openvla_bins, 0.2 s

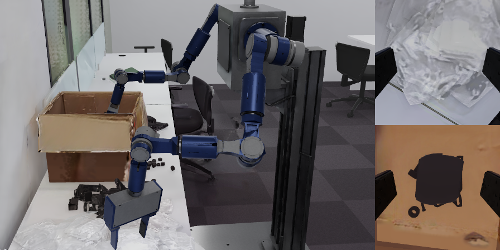R -376 79 1982, -31 92 25, -8 -29 95, 85. L -170 323 1270, -17 83 52, 78 -21 58, 86. Base. Camera 867, 0 -94 -34

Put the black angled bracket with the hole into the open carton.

128 128 128 128 128 128 255 128 128 128 128 128 128 255 128 128 128
